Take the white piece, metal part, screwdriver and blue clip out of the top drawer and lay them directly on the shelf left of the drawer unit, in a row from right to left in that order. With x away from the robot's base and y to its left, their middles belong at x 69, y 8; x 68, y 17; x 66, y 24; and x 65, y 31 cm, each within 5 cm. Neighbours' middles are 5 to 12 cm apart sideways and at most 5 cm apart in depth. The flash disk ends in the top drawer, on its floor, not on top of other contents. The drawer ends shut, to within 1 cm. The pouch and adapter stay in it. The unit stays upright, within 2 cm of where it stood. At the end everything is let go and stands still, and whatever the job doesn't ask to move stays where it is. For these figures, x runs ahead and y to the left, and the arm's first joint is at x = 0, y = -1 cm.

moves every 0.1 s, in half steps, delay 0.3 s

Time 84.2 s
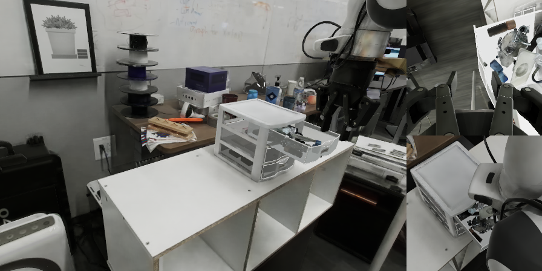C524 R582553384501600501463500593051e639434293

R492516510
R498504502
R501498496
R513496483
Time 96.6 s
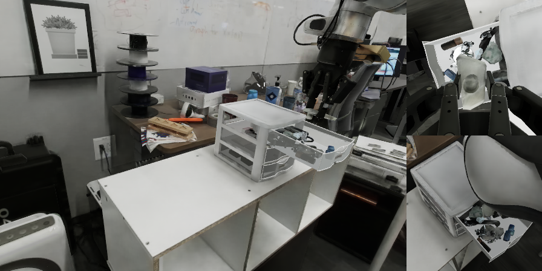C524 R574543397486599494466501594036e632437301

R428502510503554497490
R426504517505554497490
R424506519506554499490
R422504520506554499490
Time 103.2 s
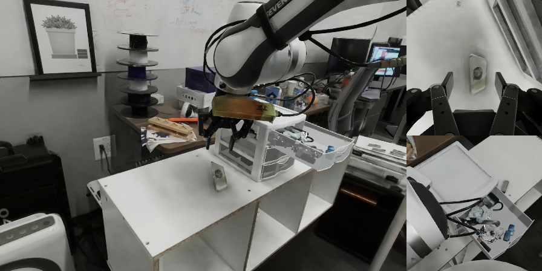C524 R519572403494599514599504514065e593460308

R556420483494444491500
R557422479492444492500
R562428476492442492500
R568434472492442492500
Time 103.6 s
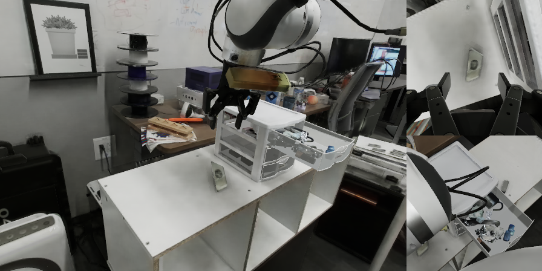C524 R522558402493599512594503533068e600453307

R574448473494442491500
R578458472494442491500
R584470471496442491500
R589478470496442491500
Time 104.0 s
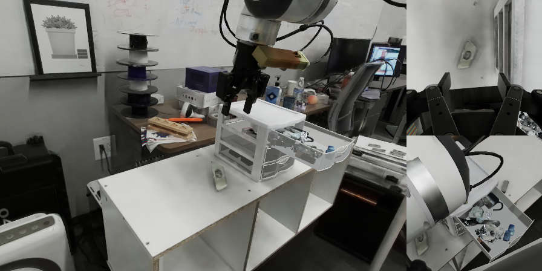C524 R528548401491599508582503557068e607448306

R595488468496442491500
R601492467495442489500
R603496466495442489500
R605496466494442491500
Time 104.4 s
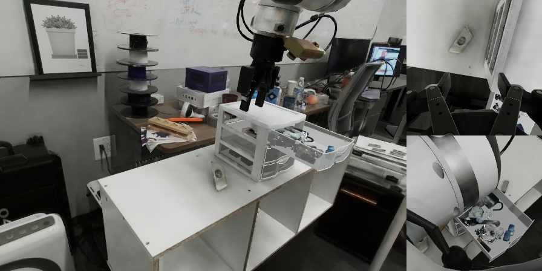C524 R537544400492600504564502577068e613444305

R605496466494442491500
R605496466494442491500
R603496466496442491500
R603496466496442493500
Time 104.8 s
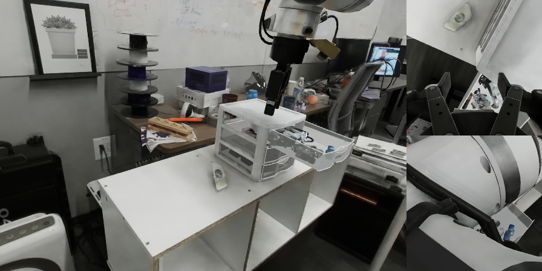C524 R549545398494600501541501591068e620441304

R599500465496442493500
R595502468496442493500
R581522469496456493500
R566540473497468495500
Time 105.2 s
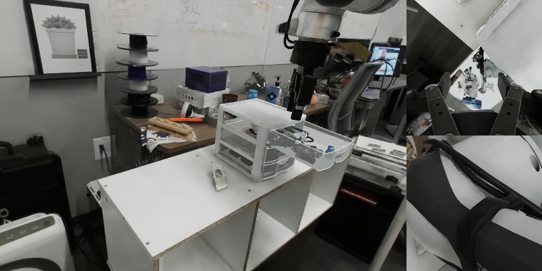C524 R562546395497600499515502599068e626438302

R545534482499480496500
R528540489502486498500
R520538496502492498500
R514538499502494498500
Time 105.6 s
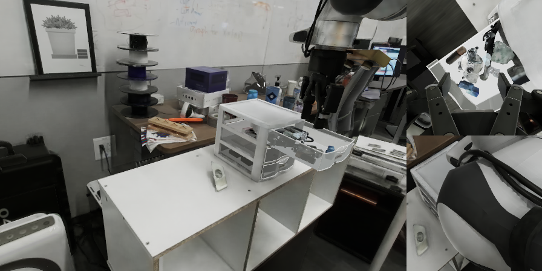C524 R572550391500600496495504600068e630437300

R511536502502494498500
R509528504
R507524505
R505520505
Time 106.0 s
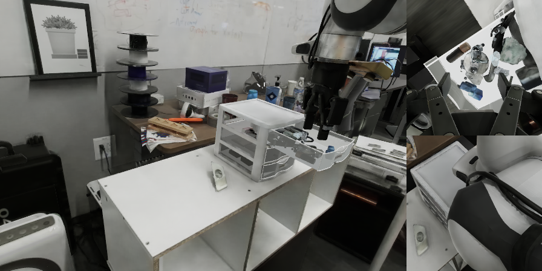C524 R574556390500600496493504600068e630437300

R505520505
R503522505
R503522503
R503520503
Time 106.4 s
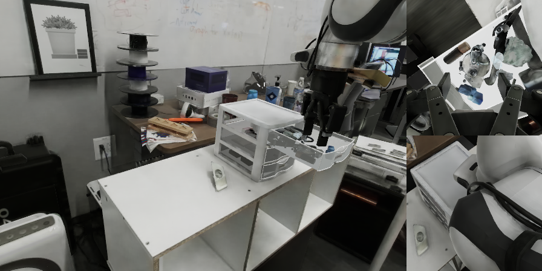C524 R575559390501600496492504600068e628438301

R503514503
R503508503
R503504503
R503502503
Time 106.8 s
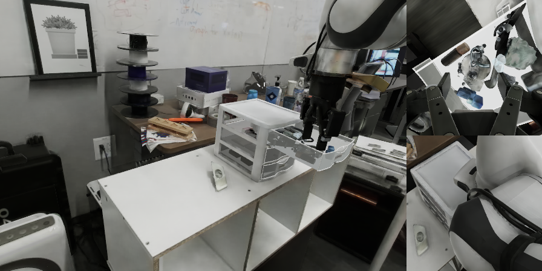C524 R575562390502600497492504600068e627438302

R503502503
R503502503
hold
hold
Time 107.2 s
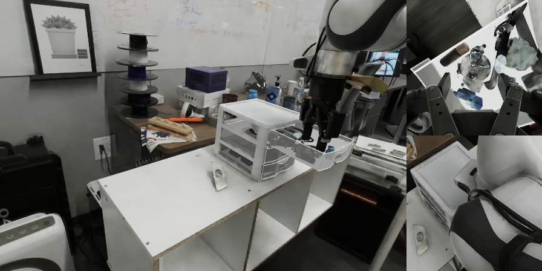C524 R575562390501600497491504600068e627438302

hold
hold
hold
R498506500
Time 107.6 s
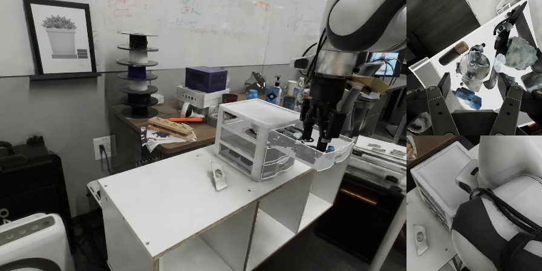C524 R575563390501600497490504599068e627438303

R498512500
R498514500
R502516498
R503516495
R503514493
R501508496
R501504496
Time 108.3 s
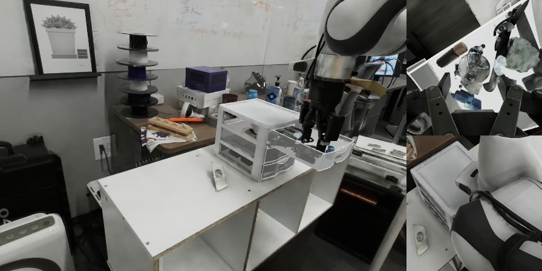C524 R575565390501600497491504599068e626439303

hold
hold
hold
hold
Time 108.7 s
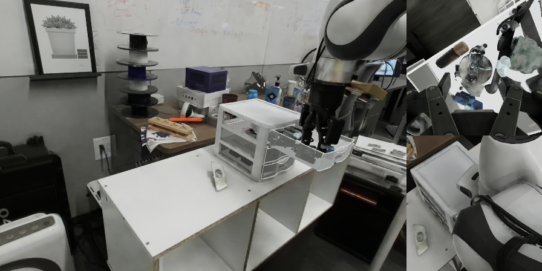C524 R576566390501600497490504599068e626439303

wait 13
R500498500500500500460
R500498500500500500460
R500498500500500500460
R500498500500500500460
R500500500500500500460
R500500500500500500460
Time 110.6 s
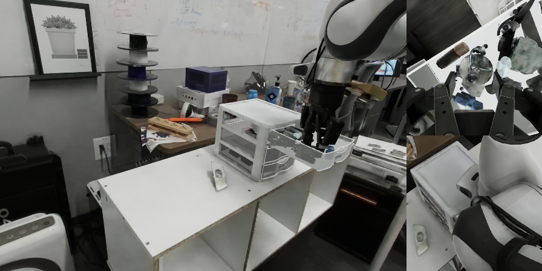C524 R576566390501600497490503599053e626439303

R500498500500500500460
hold
R497482503
R495466507
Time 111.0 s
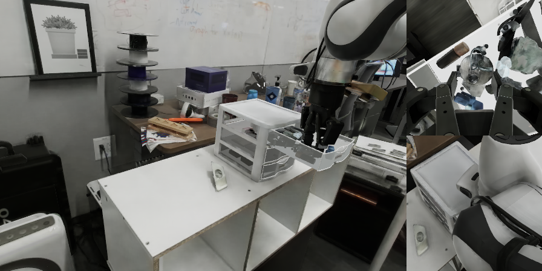C524 R575566390501600497490503599051e626439303

R495438507
R498416509
R497396507
R500386508
R475404508499508494490
R450426507498518492490
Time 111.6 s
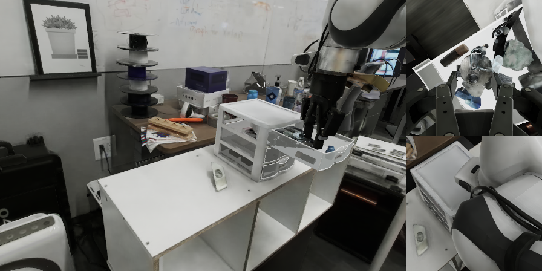C524 R574559390498600497490503599051e629438301

R446454506498518490490
R430478506497522488490
R420494508497524488490
R408502512497526488490
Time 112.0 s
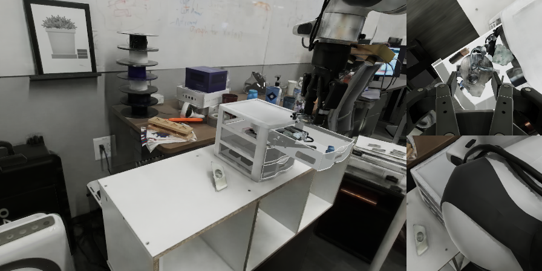C524 R569545391496600497493502600051e632436298

R425508515498522490490
R421514514496522491490
R417518513496526493490
R406518511496528493490
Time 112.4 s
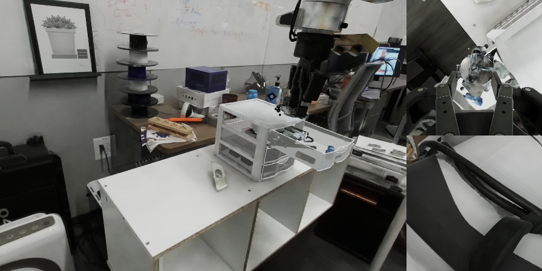C524 R558542390497600498502502600051e628437299

R422516509496524493490
R421528505496524493490
R421540504496526493490
R415550503496528493490
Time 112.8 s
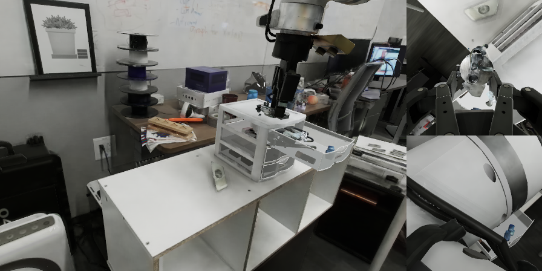C524 R547543390497600498512502599051e621440302

R429544504496522493490
R430552506498522492490
R430560506499526494490
R423570503499528494490
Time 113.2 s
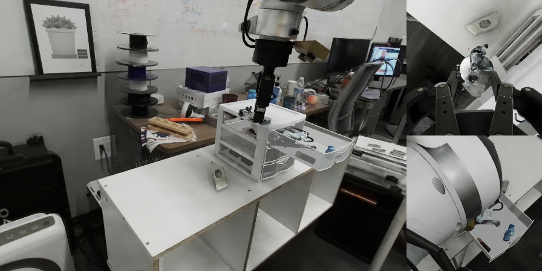C524 R537547389497600497522503598051e615444305

R433560505501522496490
R431566505501522496490
R427568504501524496490
R421574504501526496490
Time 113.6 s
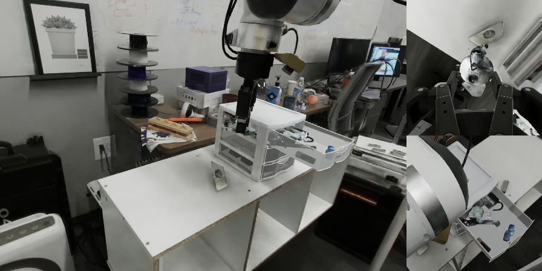C524 R528554388498600496532505595051e608448307

R433562505503522495490
R433570505503522495490
R433576505503526495490
R429584504501528496490
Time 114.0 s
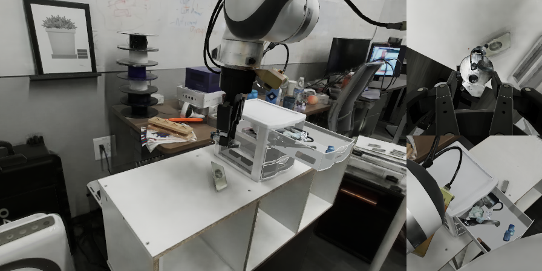C524 R520562386497600495540505591051e602453310

R439596503501522496490
R450600505503514495490
R463596508503508497490
R471572509503506497490
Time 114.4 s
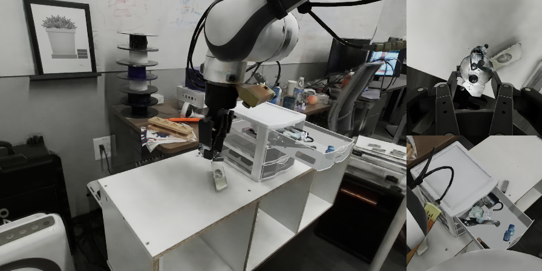C524 R513571385498600496550505587051e596459311

R479560509502506498490
R481550508502506498490
R485546507
R485546505
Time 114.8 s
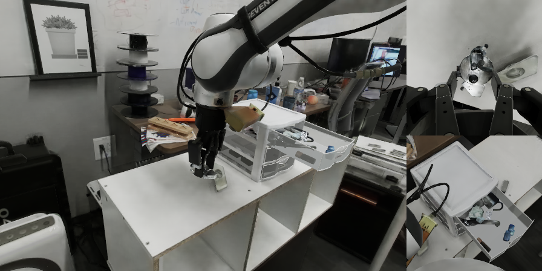C524 R509583385498600496552504585051e591466313

R487540505
R487538505
R487536505
R487536505
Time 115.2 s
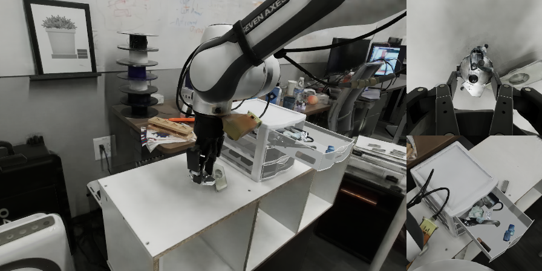C524 R509588385498600497553504585051e589468314

R487538505
R487534507
R487530507
R487524507
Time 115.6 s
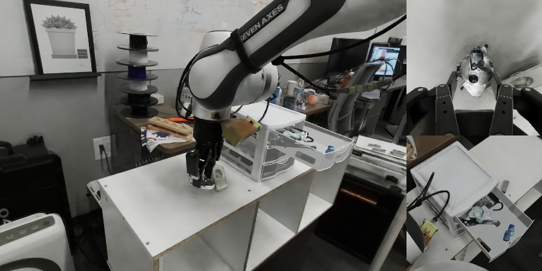C524 R509590385498600497553504585051e588470314

R489520507
R489518505
R489518505
R491518504
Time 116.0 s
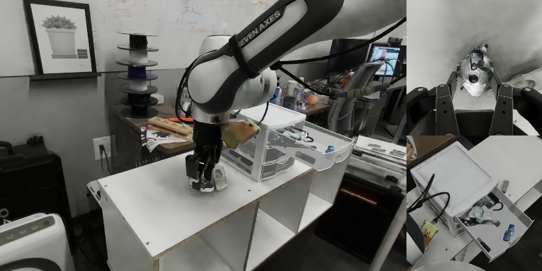C524 R508592385498600497553504585051e588471315

R493514504
R497508503
hold
R502496500
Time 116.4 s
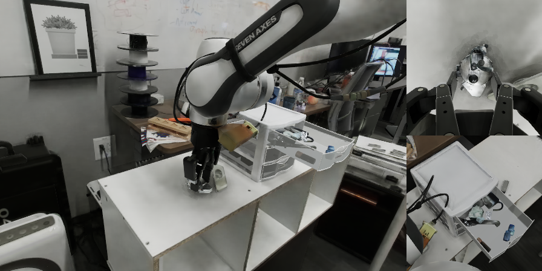C524 R507594386498600497554504584051e587472315

R504494499
R505496497
R507496496
R507498496
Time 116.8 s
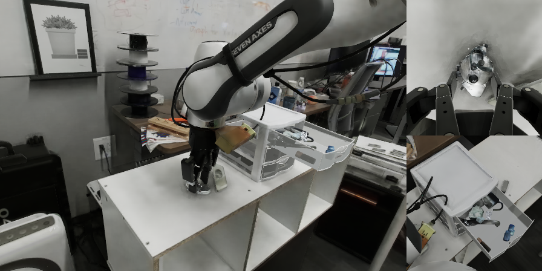C524 R506595386498600497554503584051e586474316

R507498494
R507498494
R505498495
R505496497
R505496497
R503496497
R503496497
R504496499
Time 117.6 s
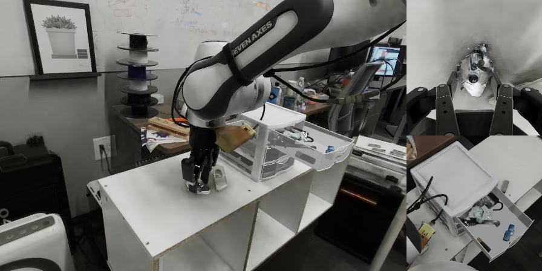C524 R507595386498600497554503584051e586474316

R504496499
R504498499
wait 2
R502502500500500500514
R500502500500500500514
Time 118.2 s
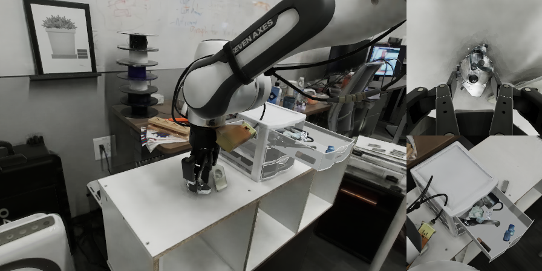C524 R507594386499600497554503584051e586473316

R498502500500500500514
R498500500500500500508
hold
hold
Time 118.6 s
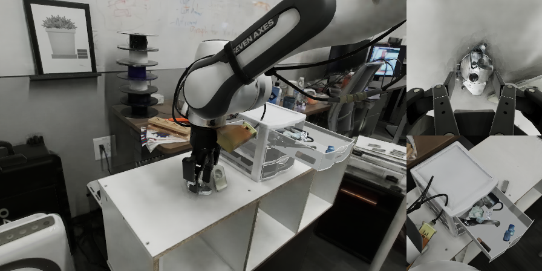C524 R507594386499600497554503584061e587473316

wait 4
R498482500
R498460500
R502420502
R506386501
R531366503500500498500
R557360506499500496500
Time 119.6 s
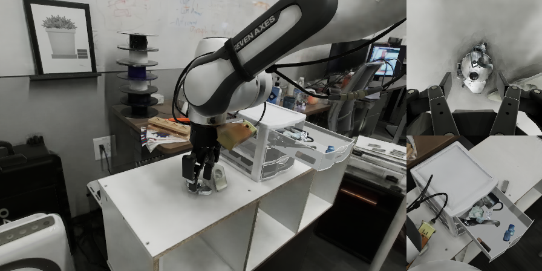C524 R507592386499600497554503584065e588472315

R583368506498500492500
R599378504498500492500
R607386502496498493500
R609390502496498493500
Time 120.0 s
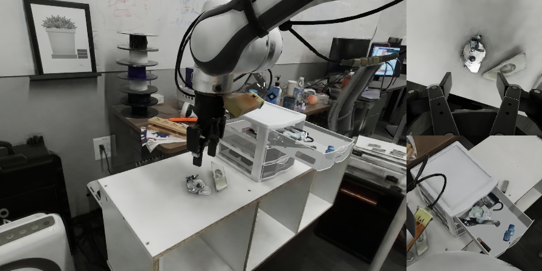C524 R510573387500600497553503585065e593463313

R615398503496496493500
R620406504496494493500
R615434503497494495500
R609458502497494497500
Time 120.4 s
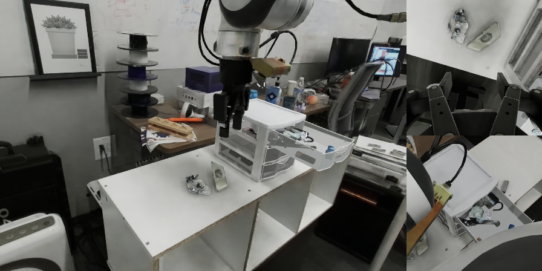C524 R525555389506600495555501584065e603453309

R602476499497494497500
R571490496498494498500
R569498499498494498500
R574502502498494498500
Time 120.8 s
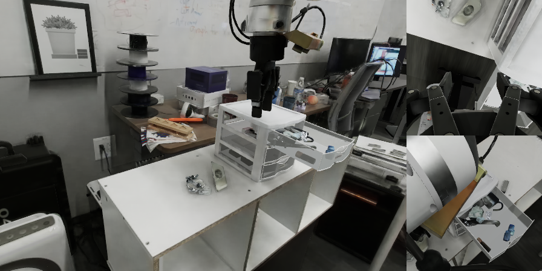C524 R543544391510599494554499584065e612446306

R587504505498494498500
R567502505498494500500
R569502507498494502500
R574502508500494502500
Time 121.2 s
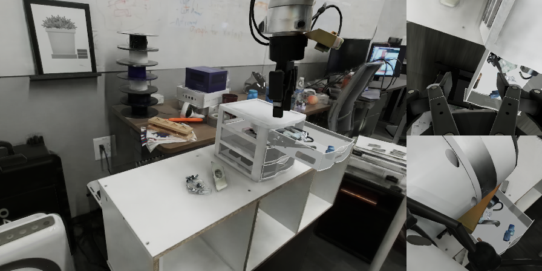C524 R554544391513599493554499584065e617442305

R584504510500494500500
R561502509500494502500
R564508510500494502500
R566516512502494502500
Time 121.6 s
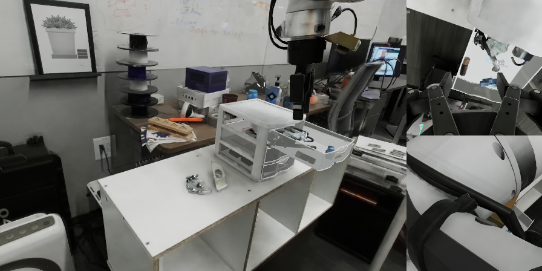C524 R566545392516598491553499585065e622440304

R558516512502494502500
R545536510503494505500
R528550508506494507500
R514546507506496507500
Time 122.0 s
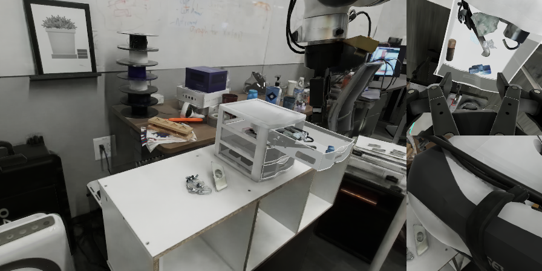C524 R578546392518598490553499585065e625439303

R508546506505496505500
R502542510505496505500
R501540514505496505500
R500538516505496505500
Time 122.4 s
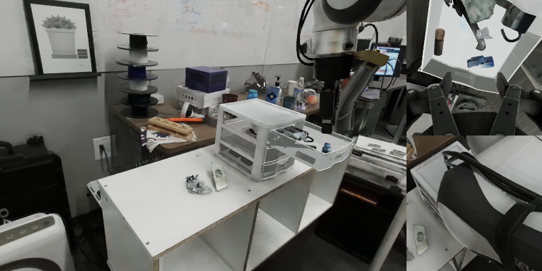C524 R583552391519598489553499585065e627438303

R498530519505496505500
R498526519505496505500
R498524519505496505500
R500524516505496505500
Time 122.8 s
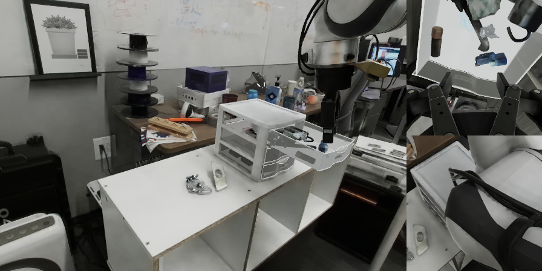C524 R584557389519598489552499585065e627439303

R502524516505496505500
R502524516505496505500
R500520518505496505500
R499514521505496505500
